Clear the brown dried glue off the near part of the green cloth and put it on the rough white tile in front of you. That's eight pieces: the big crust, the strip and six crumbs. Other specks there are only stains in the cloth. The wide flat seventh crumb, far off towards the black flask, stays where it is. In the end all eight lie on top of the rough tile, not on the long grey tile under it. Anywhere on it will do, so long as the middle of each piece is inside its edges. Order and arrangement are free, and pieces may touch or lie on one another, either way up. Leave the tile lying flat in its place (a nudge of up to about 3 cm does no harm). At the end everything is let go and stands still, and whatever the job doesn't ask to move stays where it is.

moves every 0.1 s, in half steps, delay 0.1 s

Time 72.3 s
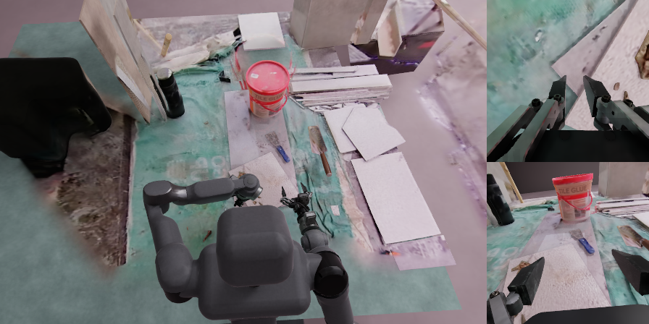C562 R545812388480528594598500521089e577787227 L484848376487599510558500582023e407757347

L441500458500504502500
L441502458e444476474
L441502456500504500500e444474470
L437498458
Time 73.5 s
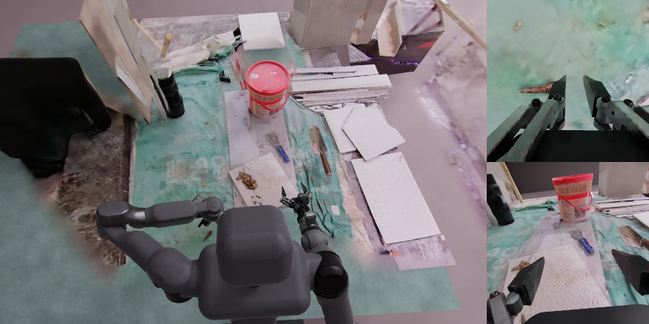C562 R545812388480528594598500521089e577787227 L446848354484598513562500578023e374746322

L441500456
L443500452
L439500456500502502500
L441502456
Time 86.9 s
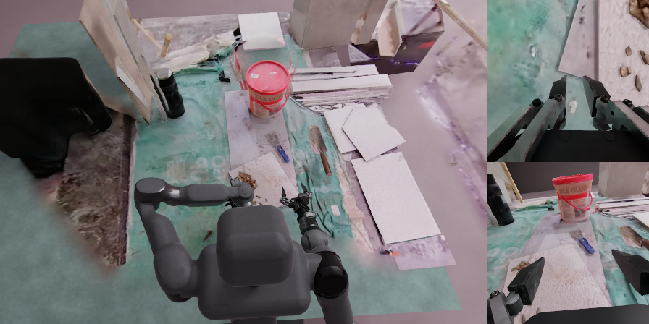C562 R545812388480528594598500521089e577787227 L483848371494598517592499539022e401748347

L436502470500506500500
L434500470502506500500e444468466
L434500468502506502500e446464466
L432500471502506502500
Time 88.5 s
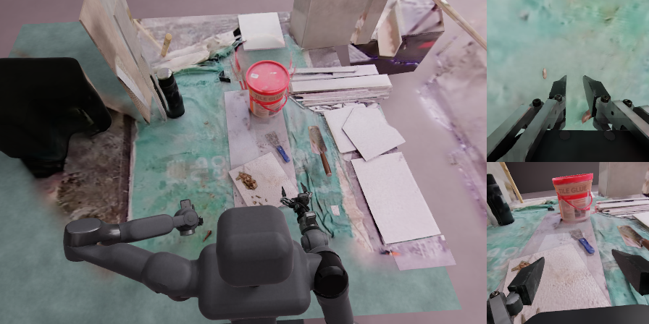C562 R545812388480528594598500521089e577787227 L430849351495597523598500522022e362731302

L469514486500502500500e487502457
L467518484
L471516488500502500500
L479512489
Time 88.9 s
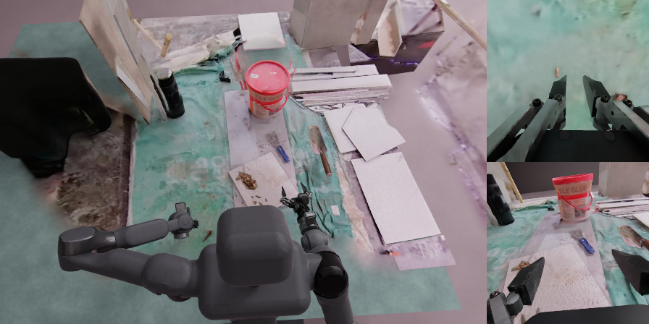C562 R545812388480528594598500521089e577787227 L425852349496597524598499520022e360731296

L483512489
L485510491
L483512489
L483512491
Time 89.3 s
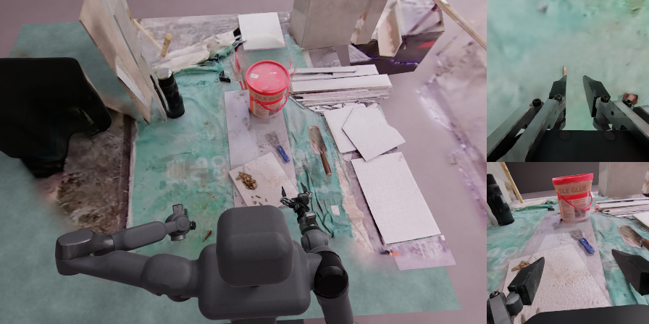C562 R545812388480528594598500521089e577787227 L423853348496597524598499519022e359730293

L483512491
L483512491
L487508493
L492506495
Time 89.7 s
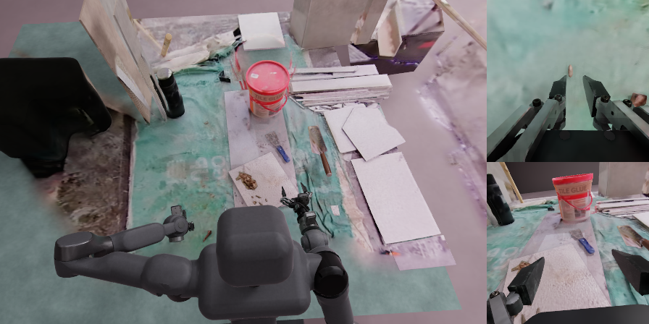C562 R545812388480528594598500521089e577787227 L421855347496597524598499519022e359730291

L496504496
L496502496
L496502496
L496502496
L496502496
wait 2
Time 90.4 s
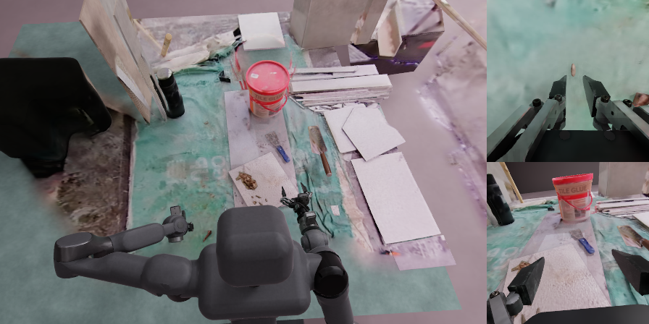C562 R545812388480528594598500521089e577787227 L420855346496597524598500520022e359730291

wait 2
L500508504
L499516508
L501516508
L499514508
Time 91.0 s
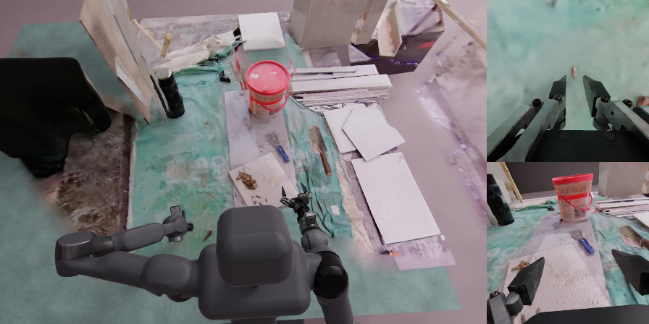C562 R545812388480528594598500521089e577787227 L419857347496597523598500520022e359731292

L501514508
L500508506
L502506502
L502504502
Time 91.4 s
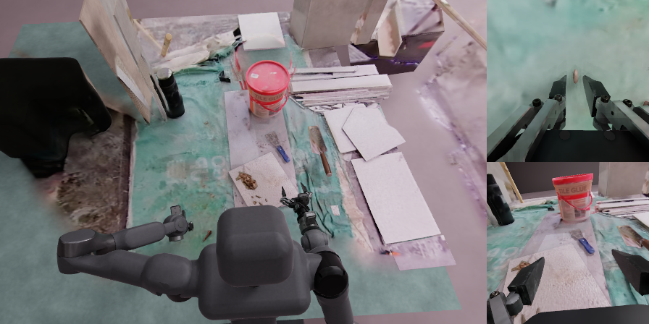C562 R545812388480528594598500521089e577787227 L419859348495597523598500520022e359731294

L502504502
L502504502
L504504502
L504506500
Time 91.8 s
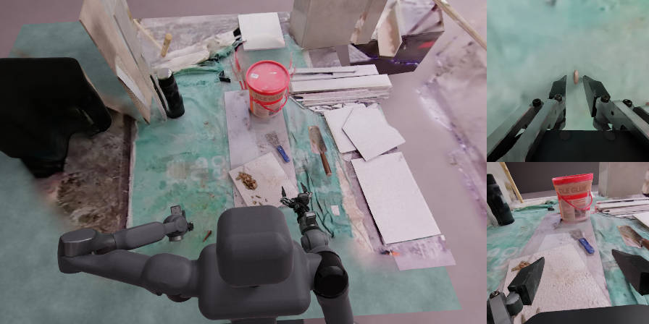C562 R545812388480528594598500521089e577787227 L419860348495597523598500520022e359732294

L504504500
L502502500
hold
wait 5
L502504500500502500478
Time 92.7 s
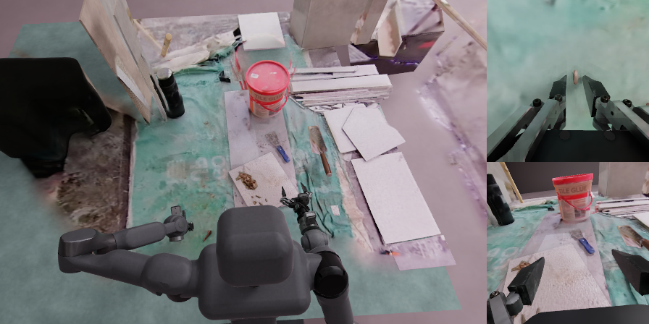C562 R545812388480528594598500521089e577787227 L419860348495597523598500520022e360732295

L502504500500502500478
L502504500500500500487
L502502502500500500495
L502500500500502500495
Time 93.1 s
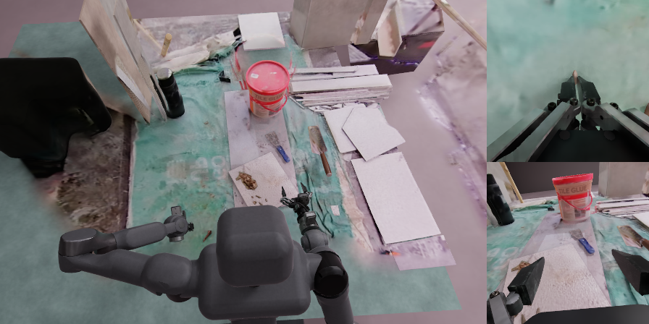C562 R545812388480528594598500521089e577787227 L419861348496597524598500520006e360732295

L502500500500502500495
L506480502
L510460503
L525446518502506500495
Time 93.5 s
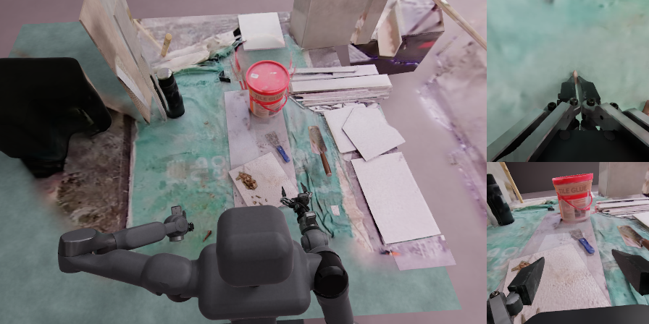C562 R545812388480528594598500521089e577787227 L419859348495597523598500519006e360732295

L540444525502508500495
L554454532504508498495
L563466536504508498495
L563480536502508500495
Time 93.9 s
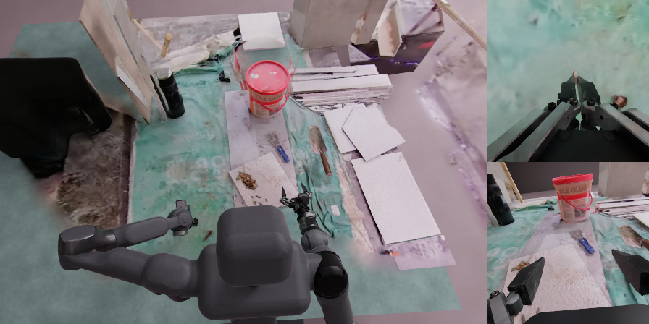C562 R545812388480528594598500521089e577787227 L427850352496597523599500515006e361731299

L565488538502508500495
L561494538502508500495e526530558
L561496538502506500495e528534554
L562500534500506500495
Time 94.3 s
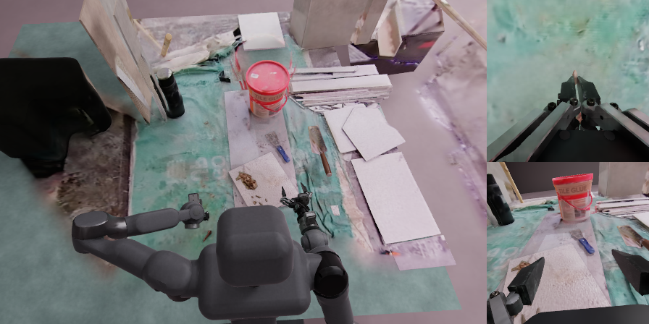C562 R545812388480528594598500521089e577787227 L440848358498597524600500510006e366735312

L561498538502508500495
L559498538502506500495
L559498536502506500495
L561498538502506500495
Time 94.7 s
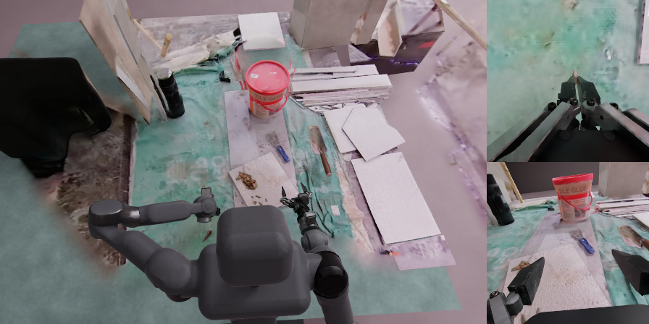C562 R545812388480528594598500521089e577787227 L453848365499597524600500505006e373739324

L561498536500506500495
L561496538502506500495e543524543
L559496538502506500495e545524539
L561498536500506500495
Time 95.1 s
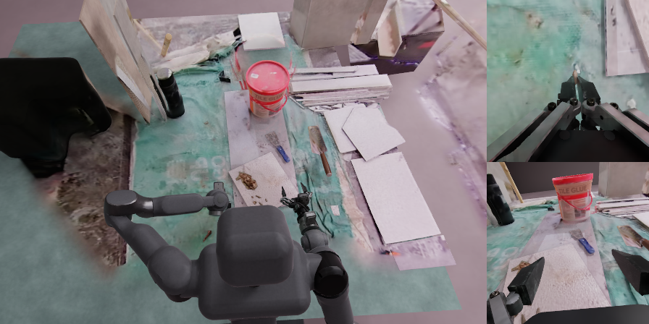C562 R545812388480528594598500521089e577787227 L466848371500597524600500500006e383743334

L559498538502506500495
L559498538502506500495
L559498536500506500495
L561496538502506500495
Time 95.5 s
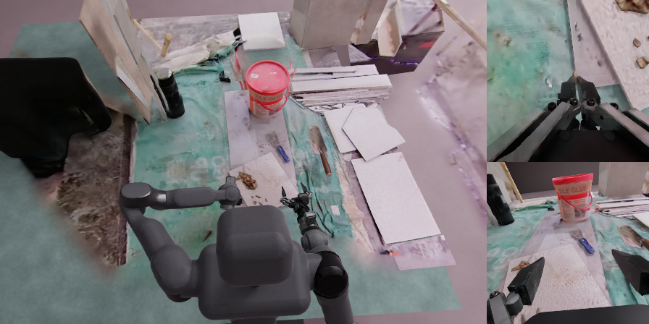C562 R545812388480528594598500521089e577787227 L478849377502597523600499495006e393746342

L559496538502506500495
L559496538500506500495
L559496540502504500495
L561496540502504500495
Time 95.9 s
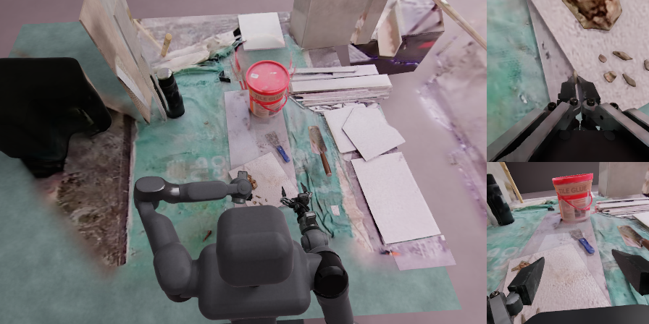C562 R545812388480528594598500521089e577787227 L491849384503597523600499490006e404748349

L561498536502506500495
L559500540502506500495
L555504536500506500495
L534502526
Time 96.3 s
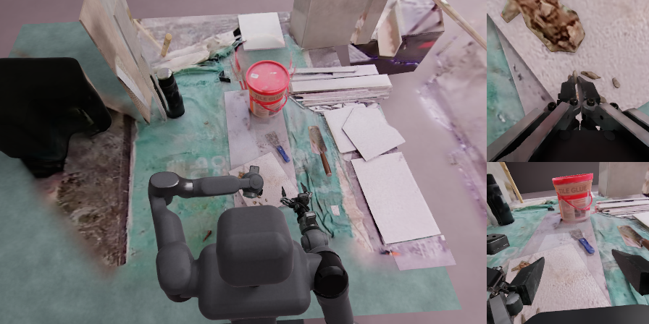C562 R545812388480528594598500521089e577787227 L503849390504597523599499485006e415749354

L525510520502502500495
L527516516
L527518512500504500495
L519514513
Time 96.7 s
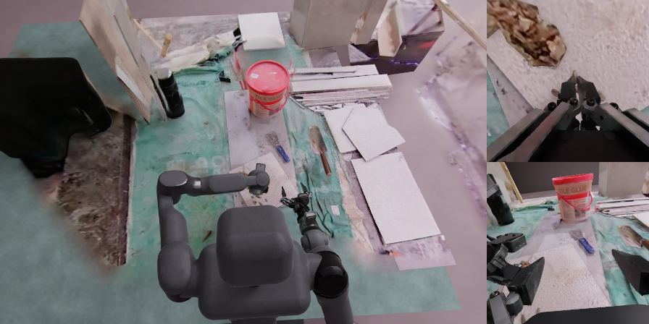C562 R545812388480528594598500521089e577787227 L510851394505597524599499483006e422750356

L509508509
L506510506e508518495
L506512504e508522493
L508512501
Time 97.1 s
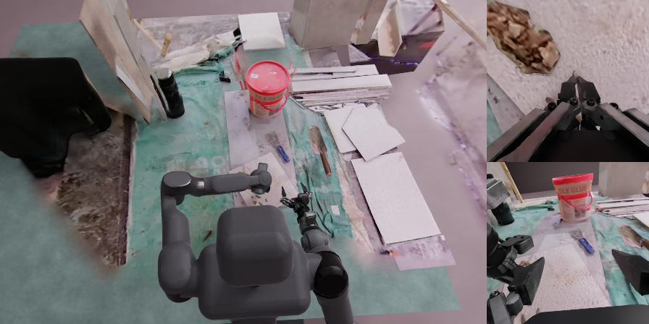C562 R545812388480528594598500521089e577787227 L512854395505597524598500483006e425752356

L506510506
L506510506500502500495
L506510504
L504506502
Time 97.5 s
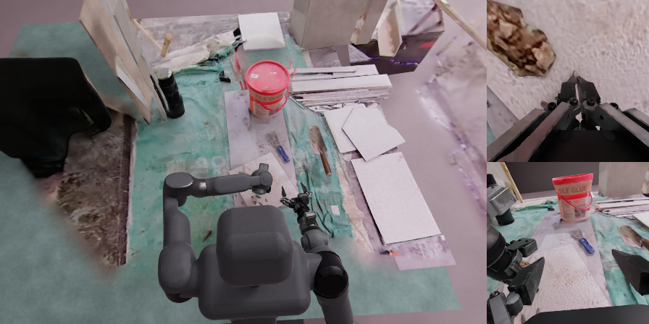C562 R545812388480528594598500521089e577787227 L513856396505597523598499482006e426754355

hold
hold
hold
L500498500500500500528
L500496500500500500528
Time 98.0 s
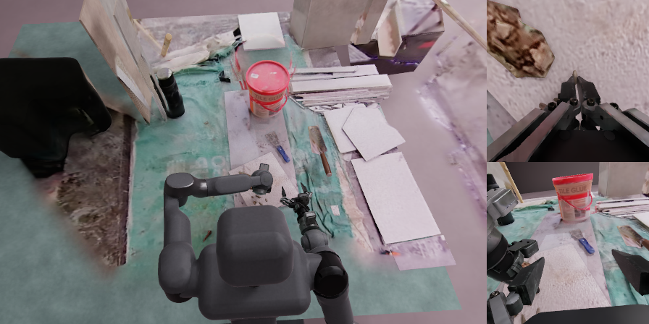C562 R545812388480528594598500521089e577787227 L513857396505597523598500482008e427754355

L492478495500502500523
L485460487500504500508
L468456478502506500500
L460464465502508500500
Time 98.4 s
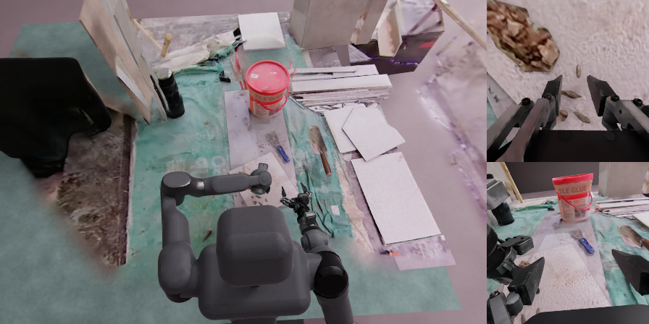C562 R545812388480528594598500521089e577787227 L510852394505597523598500480033e423752355

L451478455500508500500
L451486453500510500500
L449494453500508500500
L449496451500508498500
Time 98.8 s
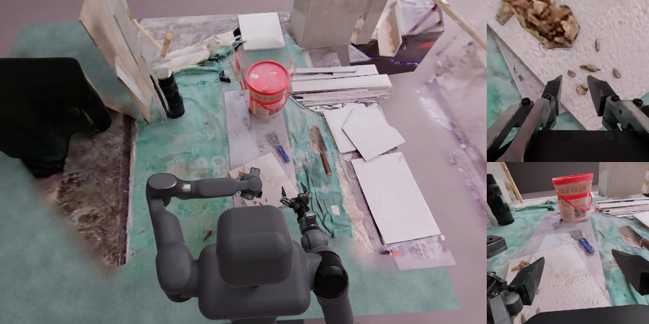C562 R545812388480528594598500521089e577787227 L500848386506597523597500475034e411749352

L448498449500510498500
L446498449500510500500
L450496449500508500500
L449496451500508500500
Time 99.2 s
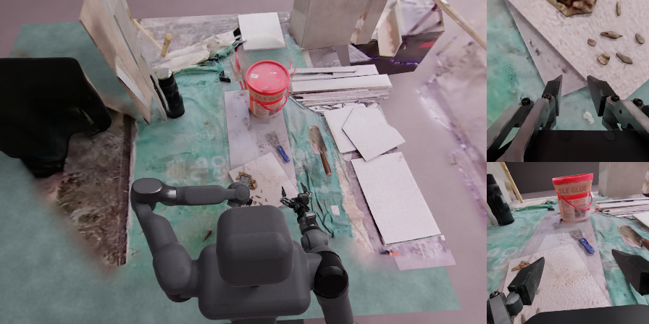C562 R545812388480528594598500521089e577787227 L489848377508597523595500469034e399747346

L449498451498508500500
L449498451498508500500
L449496451500508500500
L448498449500508500500
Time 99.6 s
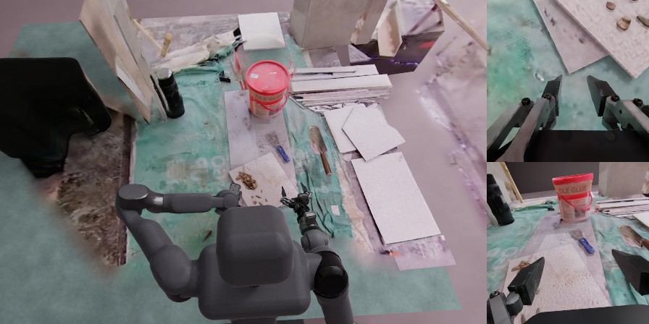C562 R545812388480528594598500521089e577787227 L479848368509597523593500464034e388744339

L448498449500510500500
L449498451500508500500
L449498451498508500500
L448498449498508498500
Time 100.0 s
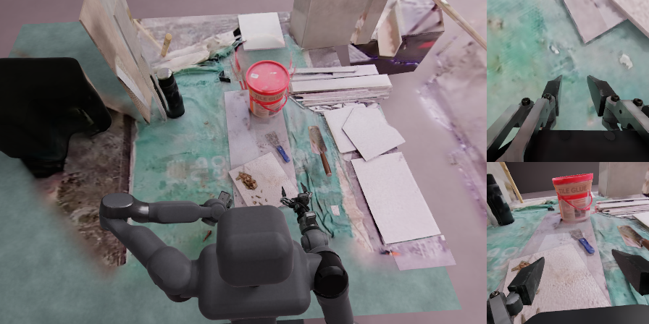C562 R545812388480528594598500521089e577787227 L468848359510597522591500458034e377741328

L447496451500508500500
L446498449500508500500e460464445
L451502451498508498500e464464446
L451506455498506500500
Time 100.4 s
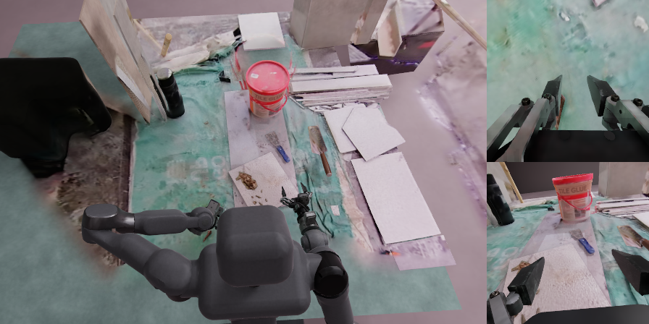C562 R545812388480528594598500521089e577787227 L457849349512597522588500452034e369736317

L470504470
L476506474500502500500
L474508476500504500500
L474510472e491480481
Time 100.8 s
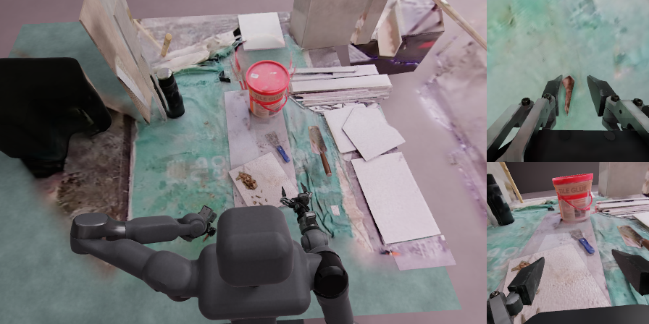C562 R545812388480528594598500521089e577787227 L450850344512597521586500449034e364733309

L481508479500502500500e493478490
L487502491
L491504491
L491504493500502498500
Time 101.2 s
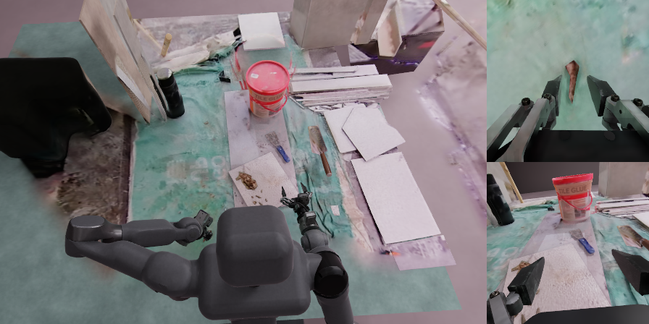C562 R545812388480528594598500521089e577787227 L446852340512597521585500448034e363730306

L489506489
L485506491e500486500
L487506493e500484506
L488504495
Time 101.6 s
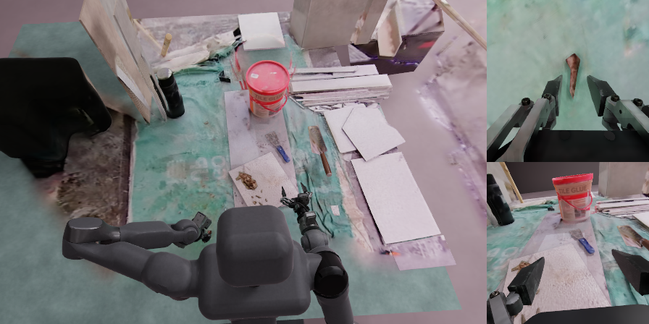C562 R545812388480528594598500521089e577787227 L444853338514597520585499447034e362729304

L494502498
hold
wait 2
L503508508
L505514512
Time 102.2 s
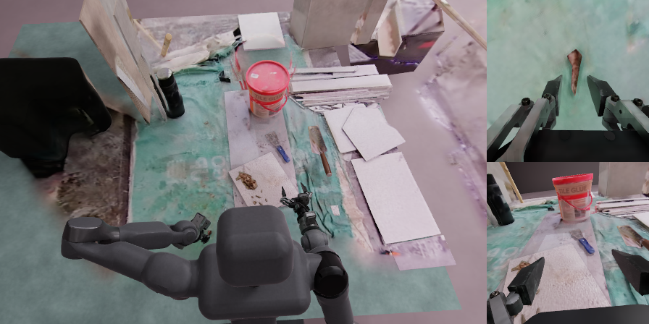C562 R545812388480528594598500521089e577787227 L444854337513597520585499447034e362728305

L507516512
L507514510
L505510508e512500527
L502510504e510498523
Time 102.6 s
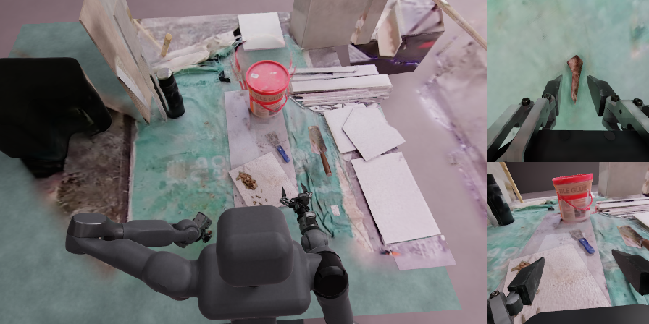C562 R545812388480528594598500521089e577787227 L445857339514597520585499447034e364729309

L498510502
L500512500
L502514500
L500508498
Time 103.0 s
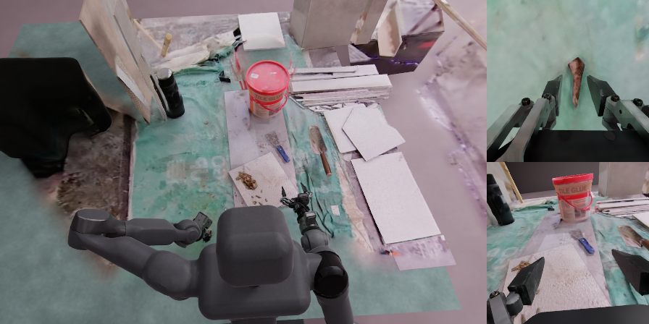C562 R545812388480528594598500521089e577787227 L445859340513597521585500447034e365729311

hold
hold
hold
L500500500500500502467
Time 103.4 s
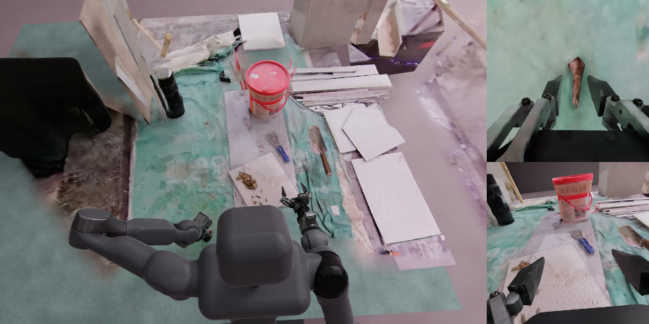C562 R545812388480528594598500521089e577787227 L445859340513597521585500447034e365730312

L500500500500500502467
L504500500500502500478
L502500500500502500485
L502500500500500500485
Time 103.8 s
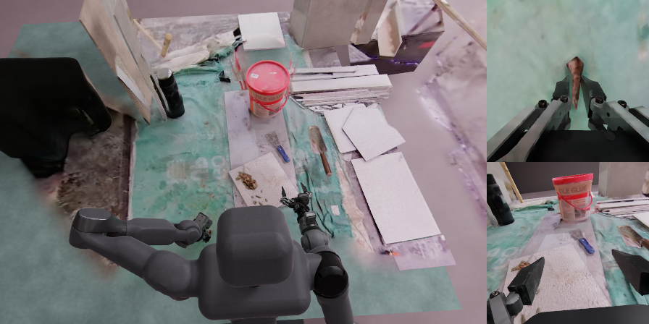C562 R545812388480528594598500521089e577787227 L445860340513597521585500447016e365730312

L502500500500500500485
L500500502
L500498500
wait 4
L504480504
L510460505
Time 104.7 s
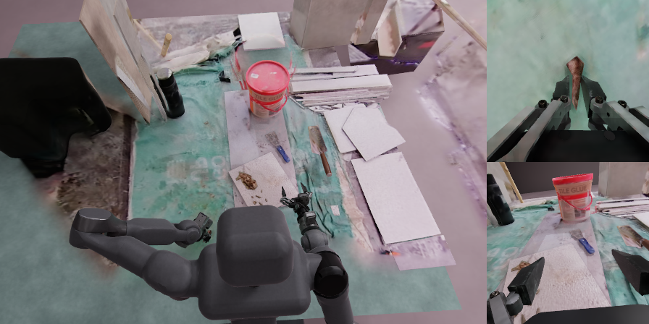C562 R545812388480528594598500521089e577787227 L445859339513597520585500447016e366729313

L529452518502502500490
L542454525
L554464532502506498490
L559474536502506498490
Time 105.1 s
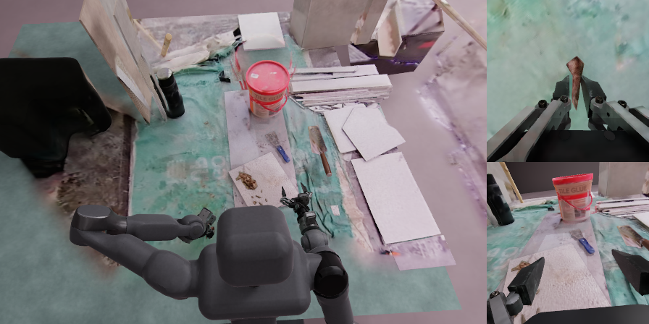C562 R545812388480528594598500521089e577787227 L451850343513597520584500446016e367727316

L557488538e545498573
L557496542502504502490e551500575
L555500542
L557502540502504500490
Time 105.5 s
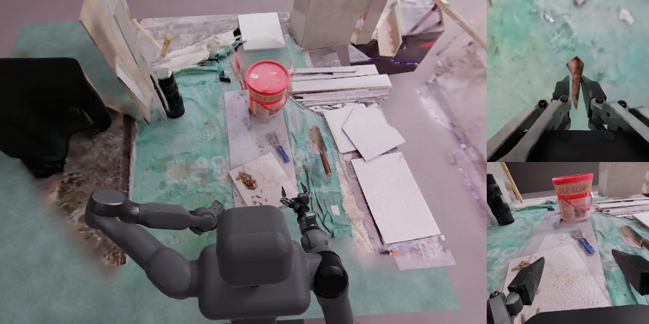C562 R545812388480528594598500521089e577787227 L463848349514597520583500444016e376727329

L557502538
L557502540500502500490
L559502540500504500490
L557502542
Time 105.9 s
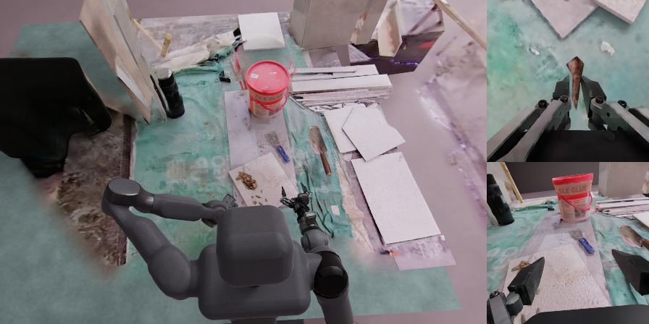C562 R545812388480528594598500521089e577787227 L475848356515597519581499441016e386729340

L557502540502502500490
L559500540e561496544
L557502538500502502490e563494542
L557500542502504502490
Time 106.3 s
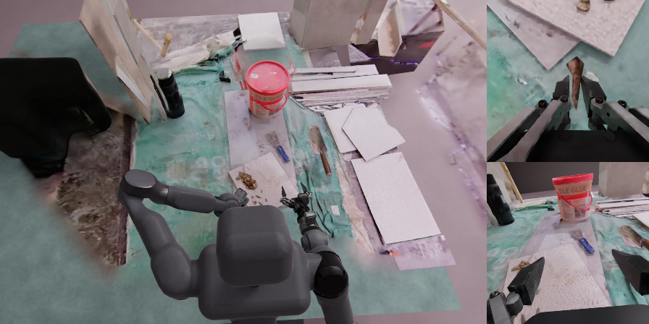C562 R545812388480528594598500521089e577787227 L487848363515597519580499440016e397730349

L557500542
L559502538500502500490
L557502540500504500490
L559500540e560496524
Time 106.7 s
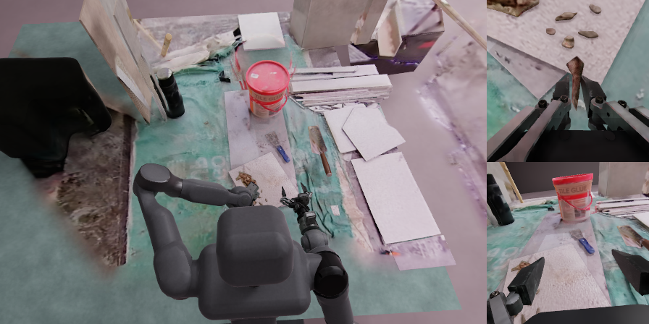C562 R545812388480528594598500521089e577787227 L499848370515597519578500437016e409731355

L559500540500502500490e560496524
L557500542
L557500542502502500490
L561502538
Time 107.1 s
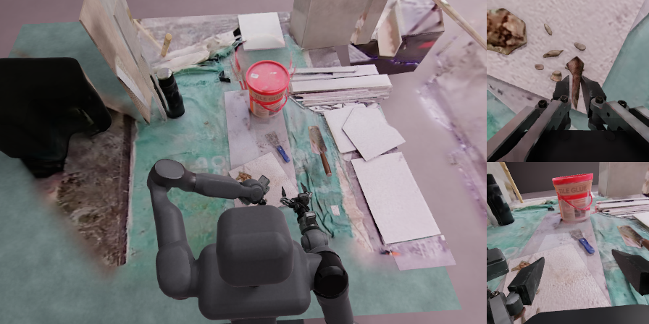C562 R545812388480528594598500521089e577787227 L511848378515597518576500436016e421731359

L559504538500502500490
L555506536
L534506526
L527510520500500500490
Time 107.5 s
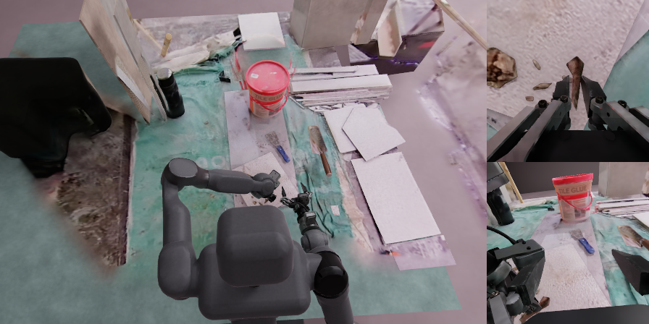C562 R545812388480528594598500521089e577787227 L522848384516597518575500434016e431733361

L527516518
L529516516500502500490
L521512515
L513508511
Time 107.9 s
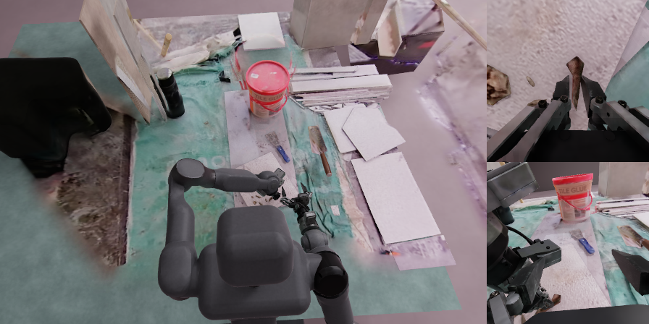C562 R545812388480528594598500521089e577787227 L528851387516597518574500433016e437735362

L509510507
L508514503
L508516501
L506516502
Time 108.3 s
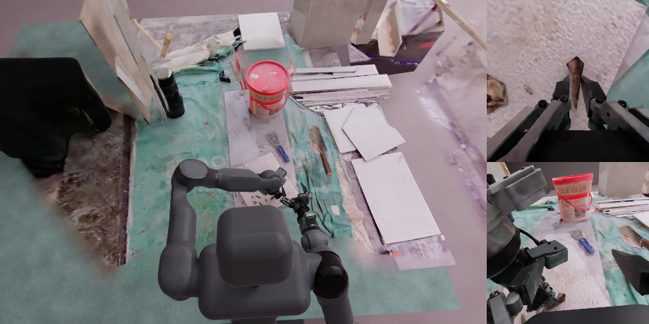C562 R545812388480528594598500521089e577787227 L530853389516597518574500433016e439737362

L506516504
L506512504
L504506502
hold
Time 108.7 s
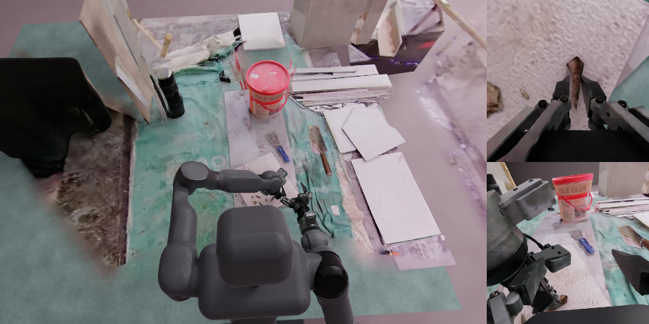C562 R545812388480528594598500521089e577787227 L530855389516597518574500433016e439740361

hold
hold
L502500500500500500519
L502496500500502500519
L496478496502500498516
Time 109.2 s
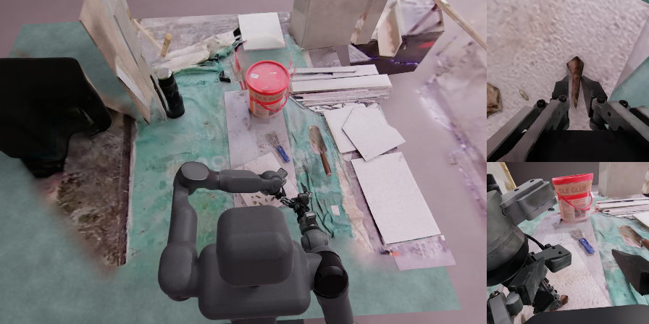C562 R545812388480528594598500521089e577787227 L530855389516597518574500433023e439740361

L494458494502500498506
L479448487502500498500e466456504
L471444480504502496500e454452501
L456452473506502498500
